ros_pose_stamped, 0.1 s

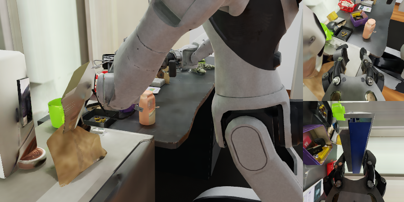R 416 -151 190, 64 77 0, 0 0 100, 52. L 309 258 180, 43 -80 -42, -88 -47 -1, 34. Camera -169 1136 543, 36 -86 -35, -92 -39 -1
right_pose: {position: {x: 0.4158, y: -0.1513, z: 0.1896}, orientation: {x: 0.239, y: 0.667, z: 0.664, w: 0.238}}
right_gripper: {position: 0.0521}
left_pose: {position: {x: 0.3093, y: 0.2582, z: 0.1804}, orientation: {x: 0.723, y: -0.435, z: 0.462, w: 0.274}}
left_gripper: {position: 0.0337}

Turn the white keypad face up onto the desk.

right_pose: {position: {x: 0.4078, y: -0.1593, z: 0.1947}, orientation: {x: 0.231, y: 0.682, z: 0.656, w: 0.224}}
right_gripper: {position: 0.0108}
left_pose: {position: {x: 0.3094, y: 0.2581, z: 0.1806}, orientation: {x: 0.723, y: -0.435, z: 0.462, w: 0.274}}
left_gripper: {position: 0.0333}
